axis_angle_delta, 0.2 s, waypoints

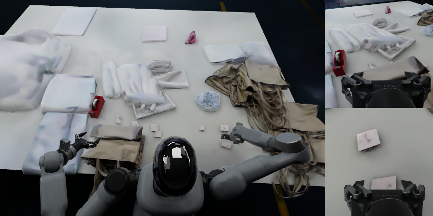R 409 -472 55, 23 -9 -97, -36 -93 0, 91. L 295 467 320, 76 -30 -58, -37 -93 0, 102. Camera -155 41 1343, 55 1 -84, 3 -100 2

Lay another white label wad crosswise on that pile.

right position: -1.9 0.6 1.3; rotation: 0.11 0.01 -0.99 3.9; gripper: 9.2
